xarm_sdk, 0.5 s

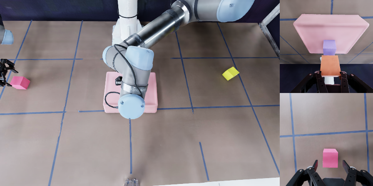R 408 -689 77, 0 0 -100, -100 7 0, 88. L 506 9 238, -74 2 -67, -3 -100 0, 54. Camera 857 1 807, -41 7 -91, 6 100 5
right.set_servo_cartesian([408.0, -688.6, 77.2, -180.0, -0.2, -94.2])
right.set_gripper_position(850)
left.set_servo_cartesian([506.5, 8.6, 238.3, -180.0, 47.6, -1.7])
left.set_gripper_position(525)

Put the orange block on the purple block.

right.set_servo_cartesian([406.2, -690.0, 56.0, -180.0, -0.3, -95.1])
right.set_gripper_position(849)
left.set_servo_cartesian([506.5, 7.9, 205.2, -179.8, 47.7, -1.4])
left.set_gripper_position(130)
